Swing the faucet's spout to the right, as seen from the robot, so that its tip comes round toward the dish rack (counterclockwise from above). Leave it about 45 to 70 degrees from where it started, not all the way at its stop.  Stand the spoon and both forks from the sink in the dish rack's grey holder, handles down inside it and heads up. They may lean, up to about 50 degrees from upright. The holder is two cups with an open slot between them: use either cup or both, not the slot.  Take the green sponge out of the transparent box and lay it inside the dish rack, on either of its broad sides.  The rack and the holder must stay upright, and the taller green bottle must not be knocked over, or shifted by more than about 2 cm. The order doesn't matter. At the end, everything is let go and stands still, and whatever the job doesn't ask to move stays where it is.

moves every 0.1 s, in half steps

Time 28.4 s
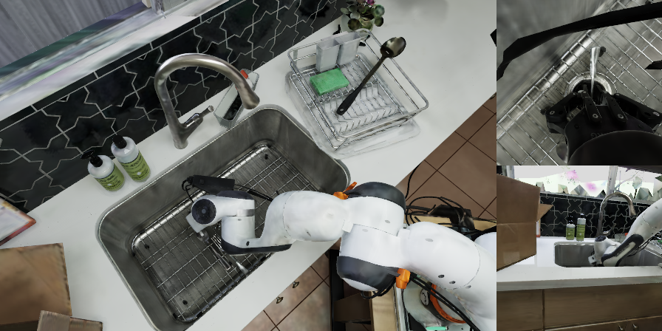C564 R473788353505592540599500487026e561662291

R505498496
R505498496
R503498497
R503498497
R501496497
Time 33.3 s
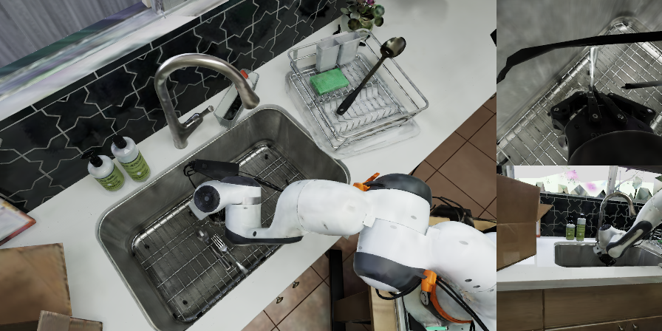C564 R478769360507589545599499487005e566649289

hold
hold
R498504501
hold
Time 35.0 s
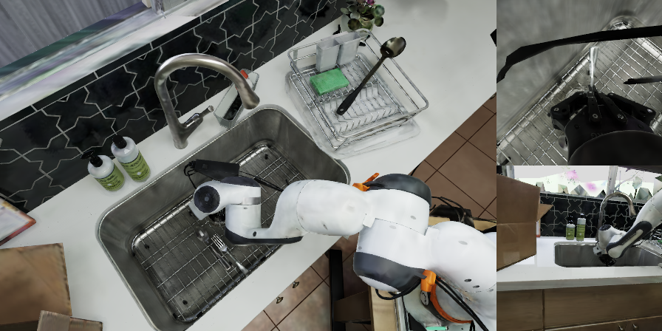C564 R478769360507589545599500486005e566648289

R522408495498504501495
R538372488496510501495
R564350463487532506495
R587346437476552512495
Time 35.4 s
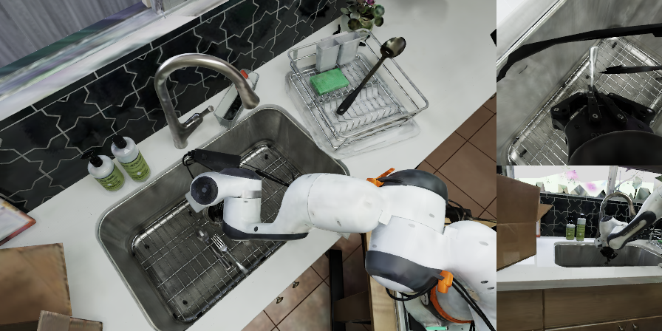C564 R478756361507589546598502481005e569642288

R602356411467568517495
R607368395462576518495
R610378390460580521495
R608384390461582523495
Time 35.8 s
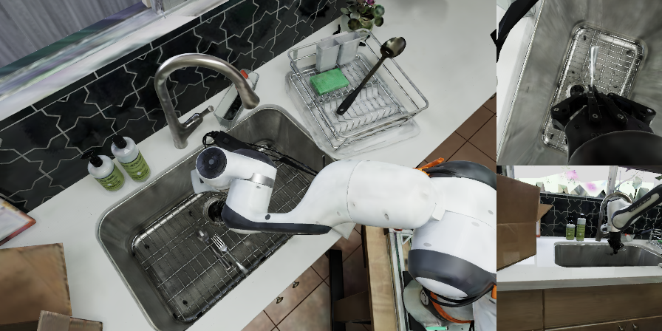C564 R490734350513595527582506442005e582625285

R608382405464582526495
R609380421469584527495
R611374448474584529495
R614370468479586532495
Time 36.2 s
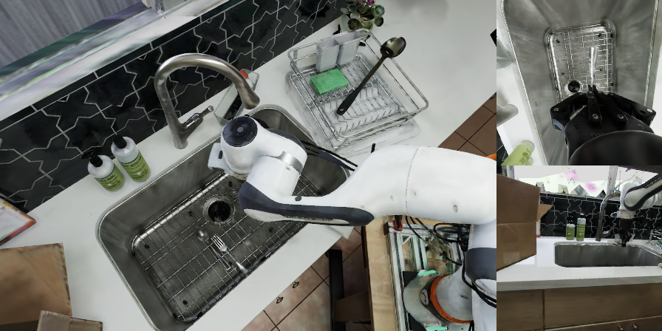C564 R502716343507599511549506413005e598614282

R613368493484586535495
R614366510488586535495
R612366523493586536495
R610368530494586535495
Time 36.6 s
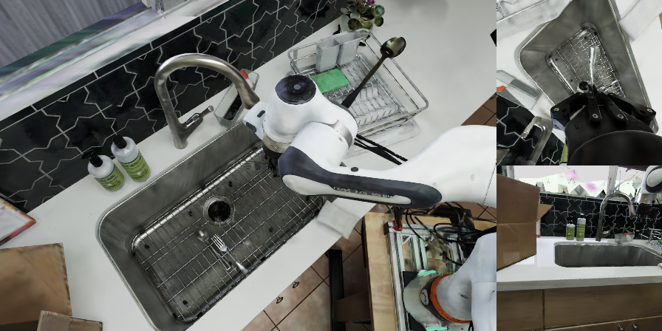C564 R516695349495599509505509401005e617606278

R606368536497584537495
R603370541499584536495
R601376554503584535495
R601382567507582536495
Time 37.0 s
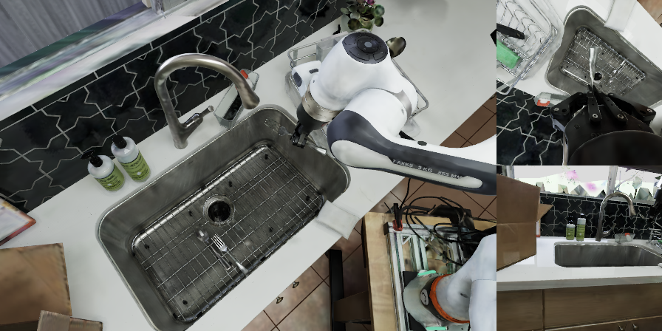C564 R530675359483597515460507408005e633603273

R598398591513582536495
R593410613520580536495
R583434642527576533495
R574454661533570531495
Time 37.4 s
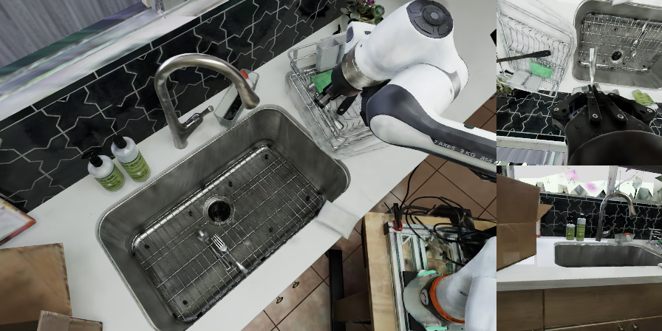C564 R544660379477591534425506434005e641603270

R562478675536562528495
R554494684539556523495
R547506693540554521495
R542510699541552518495
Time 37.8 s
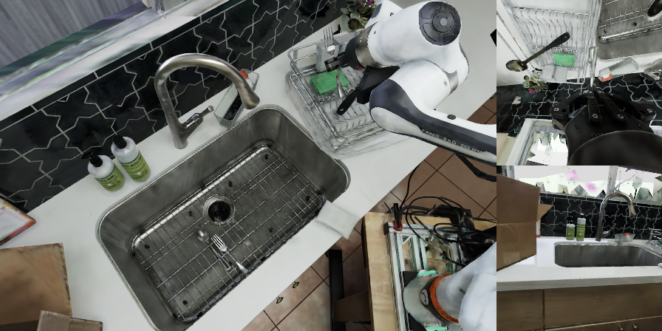C564 R554657406481579558408506462005e636603273

R538506704541550518495
R534500707543550518495
R533496710544550520495
R532496712544548520495
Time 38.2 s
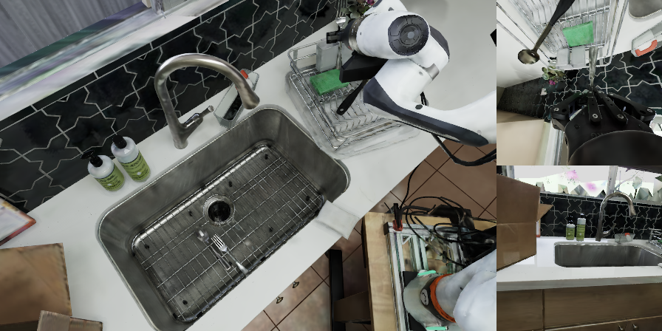C564 R562658434495563577401504490005e625606286

R526504700541540516495
R520510689538534515495
R510524663537520509495
R499534643535512506495
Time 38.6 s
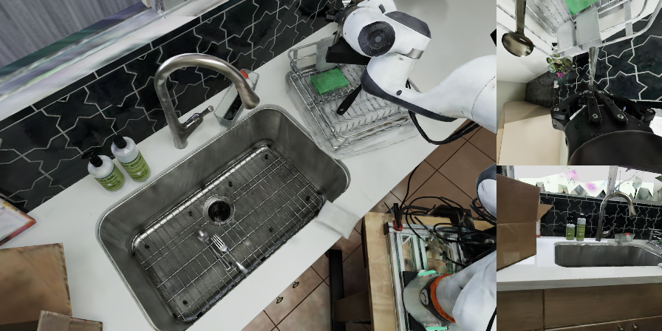C564 R568661459506548587400497509005e614614301

R493536611530504501495
R487530586523500501495
R484514555516496499495
R485498532510496499495
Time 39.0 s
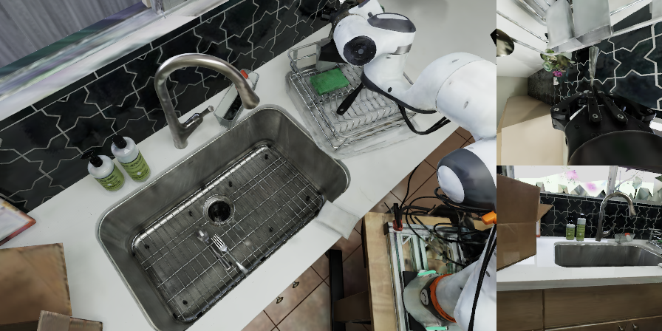C564 R568667470508539592401496511005e607621310

R489490518506496500495
R492488509
R495492506
R497496503
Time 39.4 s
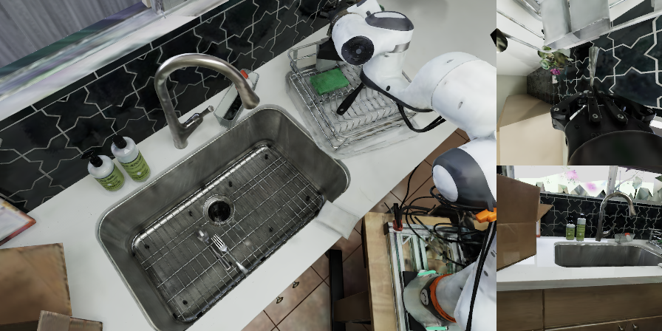C564 R567666472508537593401495510005e606622311

hold
hold
hold
hold
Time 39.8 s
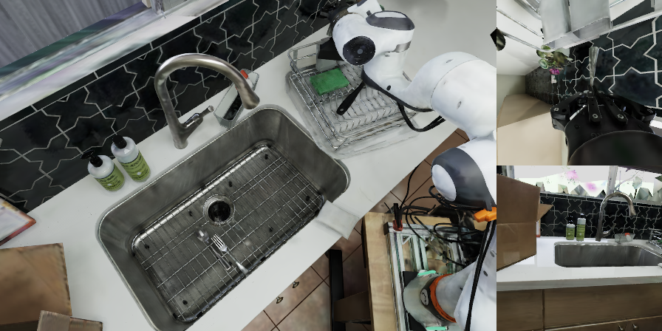C564 R567666472507537593401495509005e606623312

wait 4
R503518495499500496495
R503538491500498494495
R508562485
R511582482
